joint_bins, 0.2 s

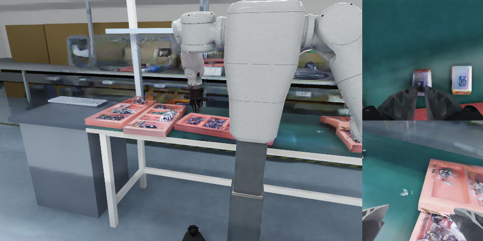R joints -111 -67 138 -113 -3 38 69, 356 -418 166, 74 28 -61, 36 -93 0, 79. L joints 171 66 -105 -54 -133 33 -13, 537 328 26, 16 -3 -99, -23 -97 0, 7. Camera -859 0 464, 91 28 -32, 29 -96 0

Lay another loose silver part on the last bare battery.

128 128 128 128 128 128 128 255 130 129 128 130 128 128 128 0
